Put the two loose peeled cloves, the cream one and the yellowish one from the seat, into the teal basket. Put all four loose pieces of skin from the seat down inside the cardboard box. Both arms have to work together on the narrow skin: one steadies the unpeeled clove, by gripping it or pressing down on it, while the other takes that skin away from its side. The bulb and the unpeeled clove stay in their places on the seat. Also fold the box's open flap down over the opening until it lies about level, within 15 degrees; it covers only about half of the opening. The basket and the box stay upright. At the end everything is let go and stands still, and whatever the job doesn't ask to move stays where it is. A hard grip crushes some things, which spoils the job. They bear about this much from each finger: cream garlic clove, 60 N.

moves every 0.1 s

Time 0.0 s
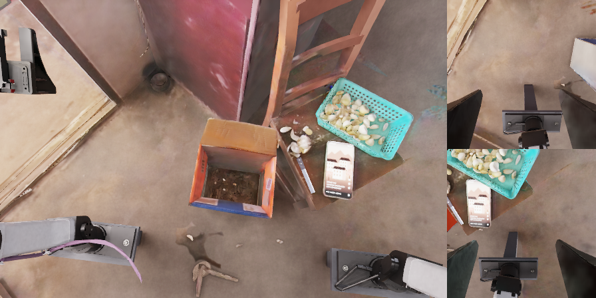C574 R607607292504588548600501490087 L407610315506589546599499489087

R488509504502496501460
R476517508503491502460
R466521509505488503470
R472510503506491503491
R471508502506490504495
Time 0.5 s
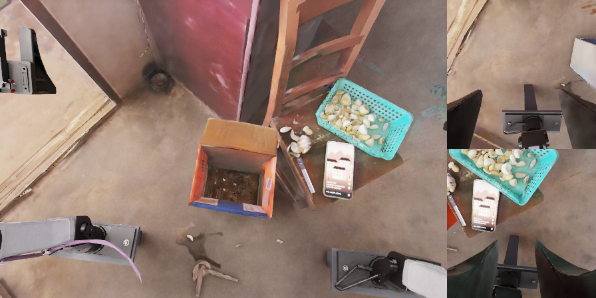C574 R600616296497587549600502501039 L407610315506589546599499489087

R468510506507489504500
R461516508507487505500
R470511504505490505500
R470511503505490505500
R468512506507489505500
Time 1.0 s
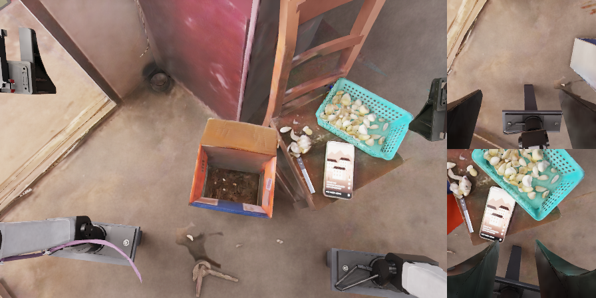C574 R590623299489585552599505514039 L407610315506589546599499489087

R461516506507486506500
R471511502505490505500
R471511502505490505500
R468512505507489505500
R462516506507486506500
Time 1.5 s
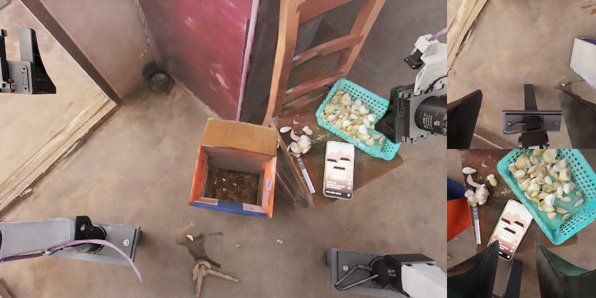C574 R577633303476580555595507531039 L407610315506589546599499489087

R471511502504489505500
R472512502504489505500
R469515506506488505500
R464522506506485505500
R472517502503488504500
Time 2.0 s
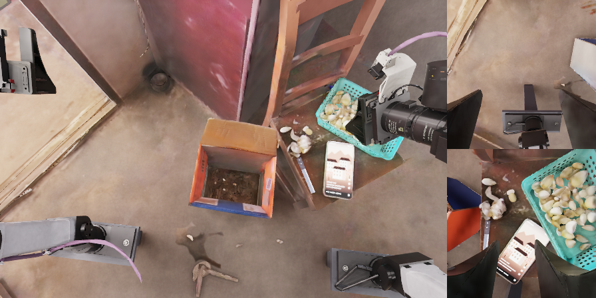C574 R567640307466575557590509543039 L407610315506589546599499489087

R473520502502488503500
R471524505504487504500
R467531505504484504500
R475524500501487503500
R478526499501487503500
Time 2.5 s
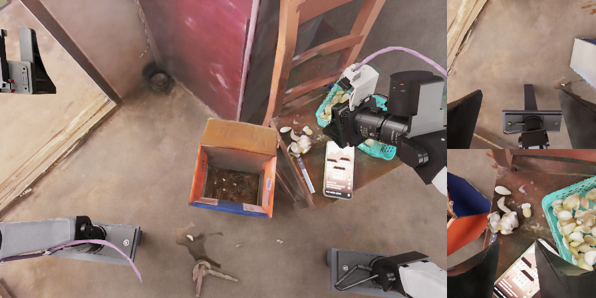C574 R557651309455571554582510556039 L407610315506589546599499489087

R477527503504486504500
R475534502503484503500
R480529498501486502500
R482523498501489502500
R483517501503491503500
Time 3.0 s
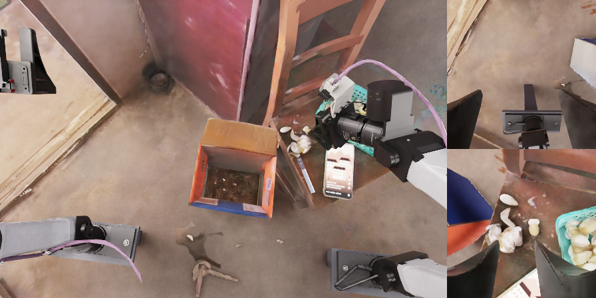C574 R551662312446567551574509566039 L407610315506589546599499489087

R483517500501492502500
R486517498500493502500
R487513499500494502500
R489510499501495502500
R489509498500495501500
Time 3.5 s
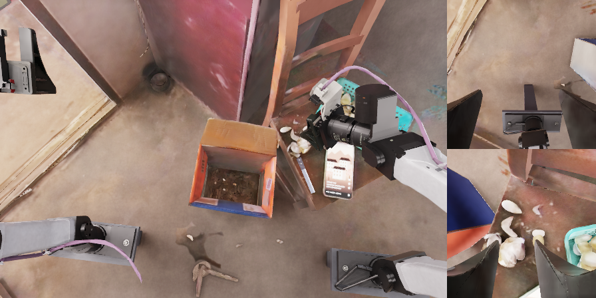C574 R548668313443566549571509570039 L407610315506589546599499489087

R490508498500496501500
R490508499501496501500
R490508500501496502500
R492507498500496501500
R493504497500496501500
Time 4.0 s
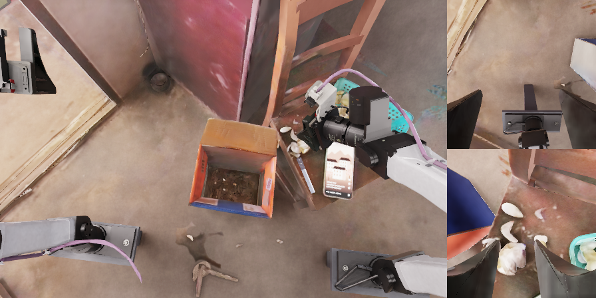C574 R546671314443566549570509571039 L407610315506589546599499489087

R493501497500496501500
R493500497500497502500
R494500497500497502500
R494500497500497502500
R495500498
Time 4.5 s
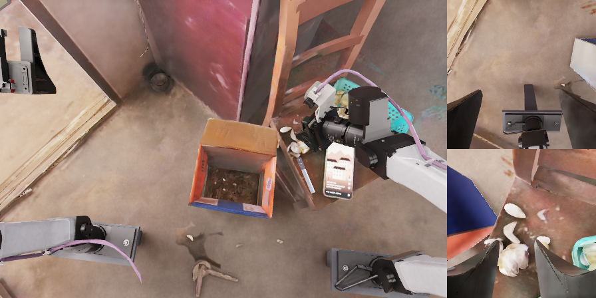C574 R546671313441565548569510572039 L407610315506589546599499489087

R496500498
R498500499
hold
hold
hold
R498504500
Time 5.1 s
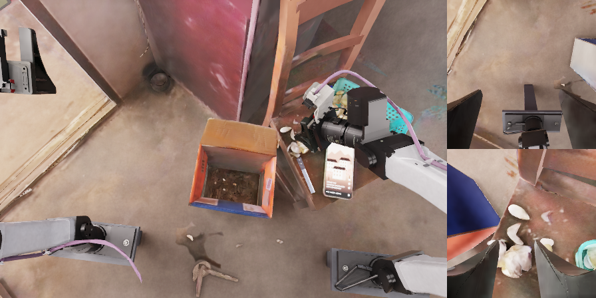C574 R545671313440565547568510573039 L407610315506589546599499489087

R495507499
R494511499
R495513500
R497512503
R497512504499503499500
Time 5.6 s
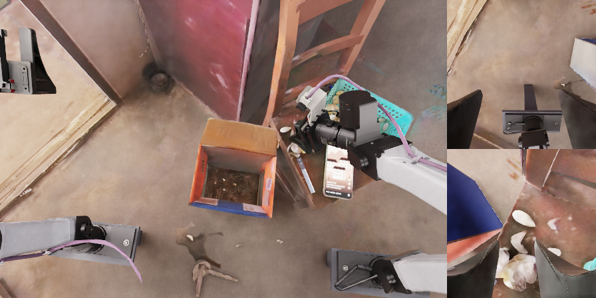C574 R541675313438564546566510575039 L407610315506589546599499489087

R499508503499503499500
R500508502499503499500
R500507503499503499500
R500507503499503499500
R500507503498503499500
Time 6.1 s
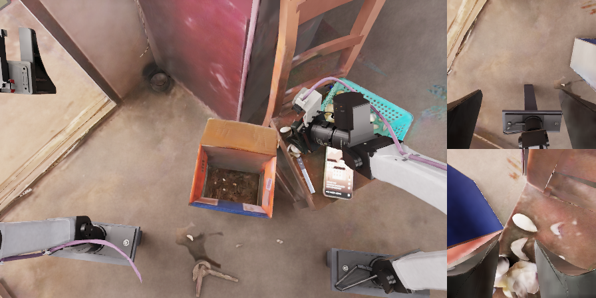C574 R540678314439564546566510575039 L407610315506589546599499489087

R500506505499503499500
R499505506499503499500
R498504507500503500500
R499501507501503500500
R501500506500503499500
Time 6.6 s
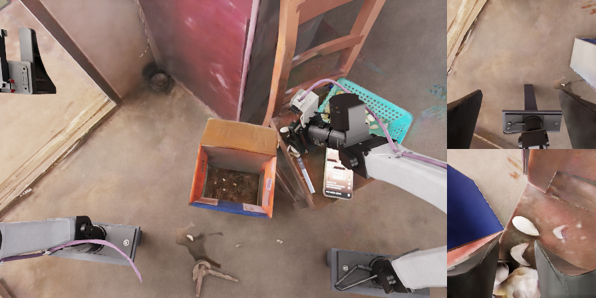C574 R539680314439565545566510575039 L407610315506589546599499489087

R502499505500503499500
R502499505500503499500
R502499505500503499500
R502499505500503499500
R501498505
R501498504
R501498504
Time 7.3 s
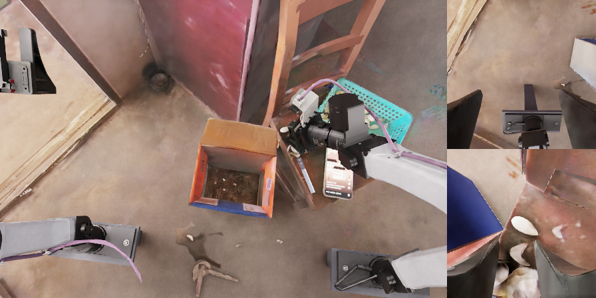C574 R539681314440565546567510573039 L407610315506589546599499489087

R501498504
R500498503
R499498502
R499498501
R499498501
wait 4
R499499499500500501494
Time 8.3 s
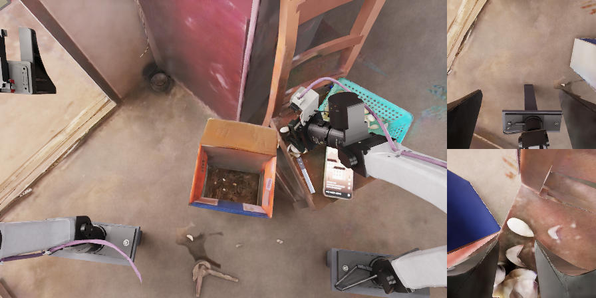C574 R540680315441565547568509573038 L407610315506589546599499489087

R499499499500500501494
R499499499500500501488
R499499499500500501488
R497495503501500501488
R495490507502500501488
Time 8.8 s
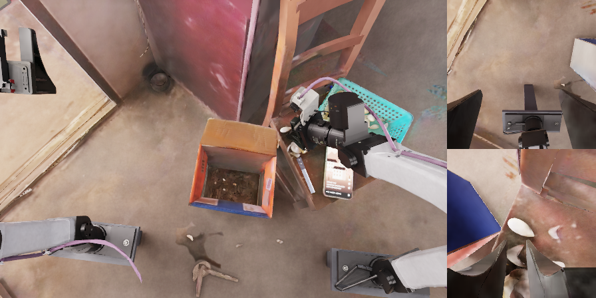C574 R540680315441565547568509572018 L407610315506589546599499489087

R494486508502499501489
R494486506502499501491
R494483502501499501492
R494477501501499501495
R508463489503499501495
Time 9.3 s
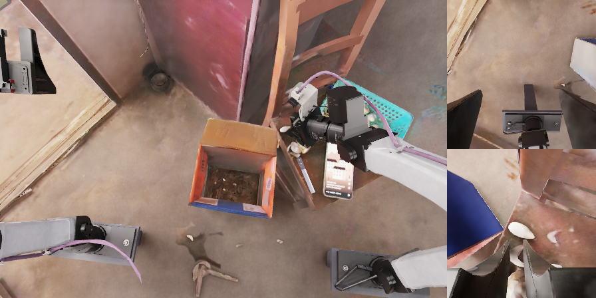C574 R539677316441567545568511572014 L407610315506589546599499489087

R523448479505500501504
R523448471506496500500
R519463465504492497500
R513480459501488494500
R509491470501490494500
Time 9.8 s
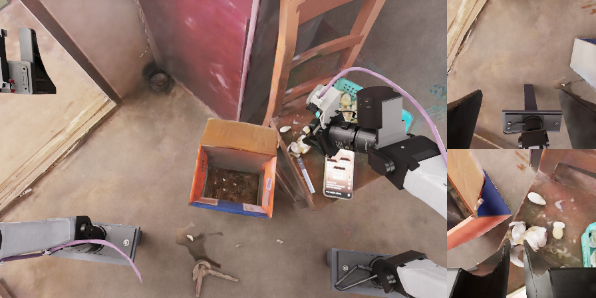C574 R545661305440568542565510576014 L407610315506589546599499489087

R500493471503489494500
R492496465502488493500
R488496457501487492500
R493497469502491494500
R488501475502492493500
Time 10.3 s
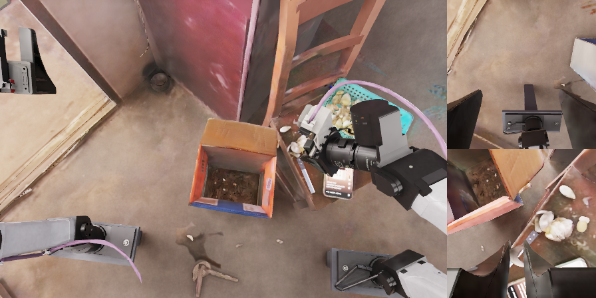C574 R540656292438571533552506585014 L407610315506589546599499489087

R480505476500491492500
R472505473499490491500
R480501485501494493500
R476500494501495493500
R471500497501494492500
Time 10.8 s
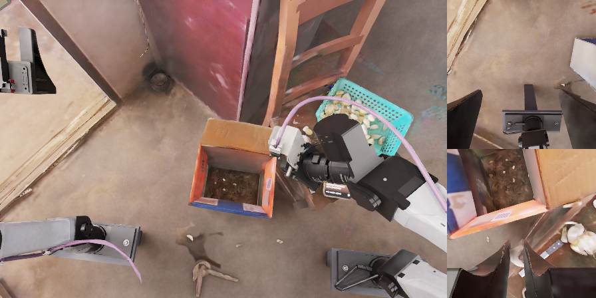C574 R529658282441577522539503592014 L407610315506589546599499489087

R463501495500492492500
R473501497501494494500
R472500500501494494500
R468500502501493493500
R462501502501492492500
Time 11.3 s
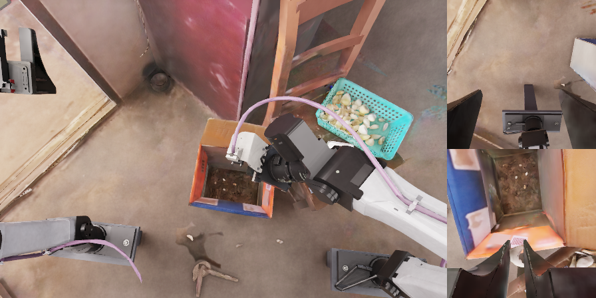C574 R516658280444582514528502596014 L407610315506589546599499489087

R471502502501493493500
R476501503502495495500
R479500505502496496500
R480500504502496497500
R483502503502497497500
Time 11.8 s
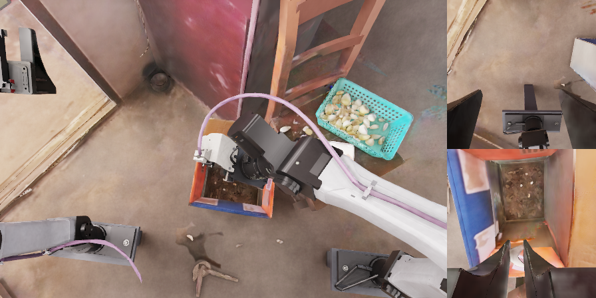C574 R503658281448585509520503598014 L407610315506589546599499489087

R487502502502497497500
R489502502502497497500
R491501503502498497500
R492501503502498497500
R492502502502498497500
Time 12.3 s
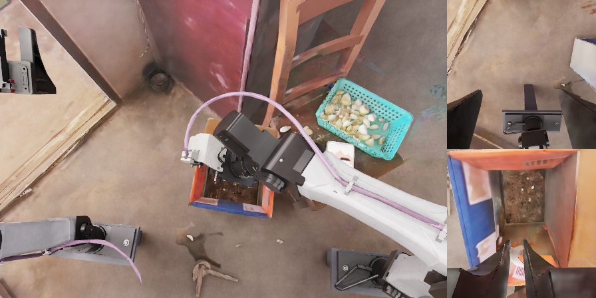C574 R498658281449586507518502598014 L407610315506589546599499489087

R492502502502497497500
R494502502502498497500
R497502502502498498500
R499502502502499498500
R500502502502499498500
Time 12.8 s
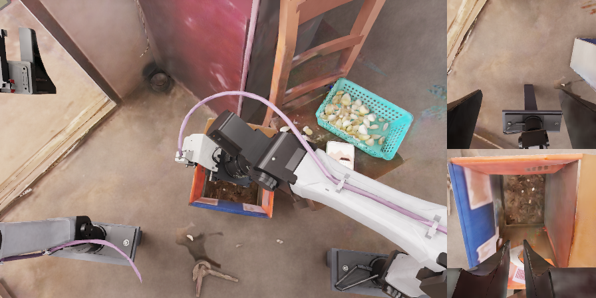C574 R496659281450586506517502599014 L407610315506589546599499489087

R500502502502499498500
R500502501502499498500
hold
hold
hold
